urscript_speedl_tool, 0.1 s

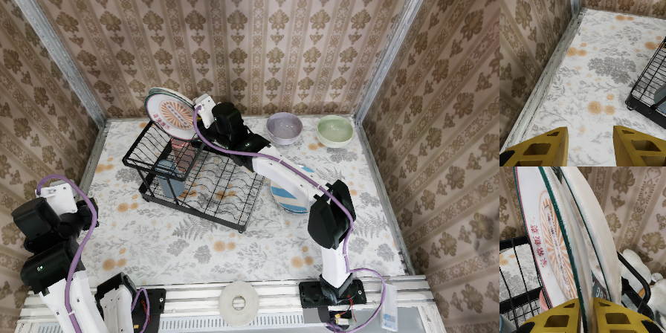R -144 611 582, -63 30 72, 73 -9 68, 5. L -433 654 316, -28 55 79, 94 0 34, 30. Camera 924, 1 83 56, 100 -1 0

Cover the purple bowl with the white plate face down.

speedl(in_tool([0.002, -0.006, -0.010, -0.02, 0.06, -0.05]), a=5) # right
rq_move(255) # right
speedl(in_tool([0.000, 0.000, 0.000, 0.00, 0.00, 0.00]), a=5) # left
rq_move(177) # left
